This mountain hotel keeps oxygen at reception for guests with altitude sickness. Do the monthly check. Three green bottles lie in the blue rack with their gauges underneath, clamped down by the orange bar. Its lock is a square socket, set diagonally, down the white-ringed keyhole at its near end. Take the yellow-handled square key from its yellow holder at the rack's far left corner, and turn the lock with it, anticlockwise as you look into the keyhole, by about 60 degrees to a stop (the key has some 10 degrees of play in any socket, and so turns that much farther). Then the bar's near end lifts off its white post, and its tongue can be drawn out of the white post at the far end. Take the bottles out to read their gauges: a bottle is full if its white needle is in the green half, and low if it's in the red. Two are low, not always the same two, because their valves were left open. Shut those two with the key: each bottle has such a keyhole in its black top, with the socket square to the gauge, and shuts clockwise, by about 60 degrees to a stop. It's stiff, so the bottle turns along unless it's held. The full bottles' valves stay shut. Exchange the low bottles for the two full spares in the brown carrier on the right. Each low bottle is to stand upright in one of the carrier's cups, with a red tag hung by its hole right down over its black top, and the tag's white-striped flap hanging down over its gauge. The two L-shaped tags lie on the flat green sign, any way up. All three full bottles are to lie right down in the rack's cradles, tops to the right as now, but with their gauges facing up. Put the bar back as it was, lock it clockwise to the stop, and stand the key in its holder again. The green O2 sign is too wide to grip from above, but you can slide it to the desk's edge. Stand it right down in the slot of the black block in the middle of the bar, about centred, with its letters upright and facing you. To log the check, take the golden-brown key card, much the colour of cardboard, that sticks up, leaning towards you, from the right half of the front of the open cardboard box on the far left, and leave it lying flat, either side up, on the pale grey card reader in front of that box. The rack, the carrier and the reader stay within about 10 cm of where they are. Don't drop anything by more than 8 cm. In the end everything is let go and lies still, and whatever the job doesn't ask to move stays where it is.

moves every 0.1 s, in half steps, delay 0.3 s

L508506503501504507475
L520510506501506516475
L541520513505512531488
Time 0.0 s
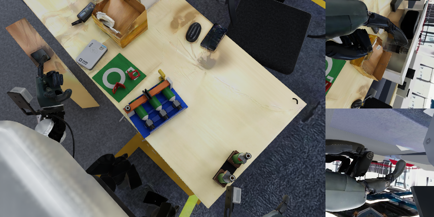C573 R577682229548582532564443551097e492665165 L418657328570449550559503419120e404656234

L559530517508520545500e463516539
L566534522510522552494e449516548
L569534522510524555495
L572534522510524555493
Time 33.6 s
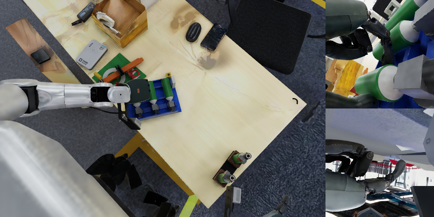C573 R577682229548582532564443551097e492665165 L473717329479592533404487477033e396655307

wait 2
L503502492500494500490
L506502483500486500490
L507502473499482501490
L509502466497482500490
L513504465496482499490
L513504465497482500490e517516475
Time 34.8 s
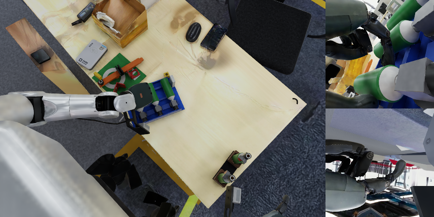C573 R577682229548582532564443551097e492665165 L476717322472592528412487454033e401660299

L499506493
L499506493
L497504494
L497502494
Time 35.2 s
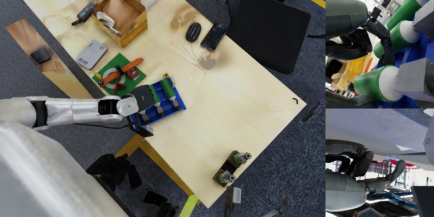C573 R577682229548582532564443551097e492665165 L477717320471592527413487452033e402661297

L499502496
L499502496
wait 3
L503502492499494499490
L506504486497490497490
L511504483496486499490
L513504482496482499490
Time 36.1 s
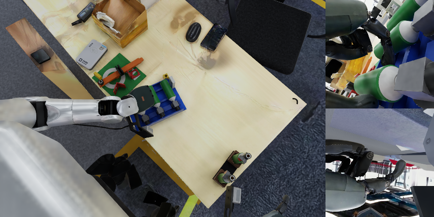C573 R577682229548582532564443551097e492665165 L477718319471592526414487451033e403661295

L514504480497480497490e522516451
L513504479499482499490e523514446
L511502480497484500490
L509502486497486500490
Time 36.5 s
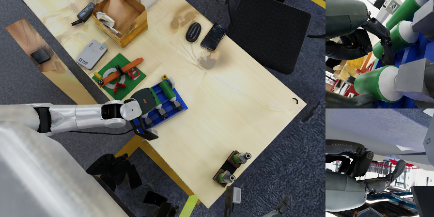C573 R577682229548582532564443551097e492665165 L479718316470593522419487442034e406663290

L504502496500492500490
hold
hold
hold
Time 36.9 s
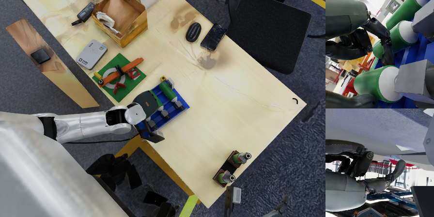C573 R577682229548582532564443551097e492665165 L481718313469593518425487436034e409665283

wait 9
L496490504
L494476506
L500450508500498497490
L504430513
L511438506483498486490e500502489
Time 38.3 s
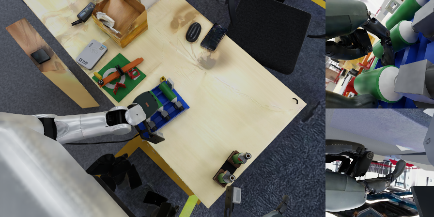C573 R577682229548582532564443551097e492665165 L481717312468593517424485436034e409665283

L518452496465500476490e499502487
L521462490455498469490
L523464489451498467490
L521466490451500467490
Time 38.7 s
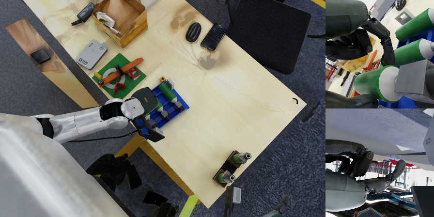C573 R577682229548582532564443551097e492665165 L482706310476597502423482439034e408665282

L523466492451500467490
L521470493449498469490
L523470495449498469490
L523472492449498469490
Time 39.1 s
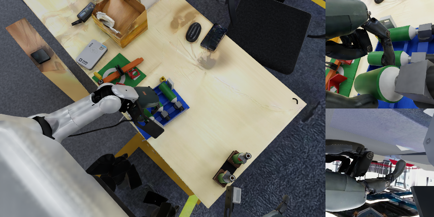C573 R577682229548582532564443551097e492665165 L487699304501591459416478450034e408665282

L524472490449498469490
L524472490448500467490
L524470490448500467490e511496520
L524472490449498469490e514496520
